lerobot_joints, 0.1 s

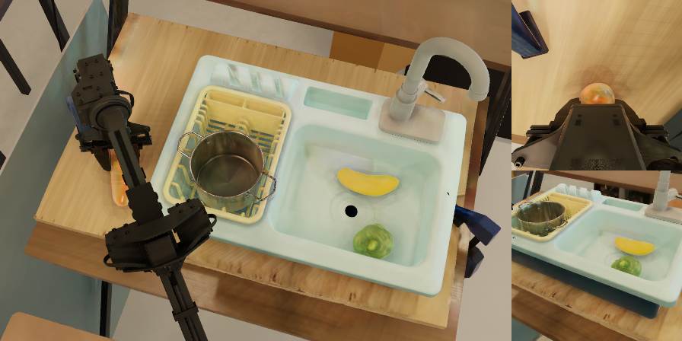R joints 41 50 -42 4 99 17, 313 289 -4, -28 -14 -95, 41 -91 2, 32. Camera 4 -12 768, 41 13 -90, 30 -95 0
{"j1.pos": 41.1, "j2.pos": 50.4, "j3.pos": -42.2, "j4.pos": 4.4, "j5.pos": 99.0, "j6.pos": 16.7, "grip.pos": 57}

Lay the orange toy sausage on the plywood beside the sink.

{"j1.pos": 41.1, "j2.pos": 51.9, "j3.pos": -42.3, "j4.pos": 5.0, "j5.pos": 97.8, "j6.pos": 17.7, "grip.pos": 0}
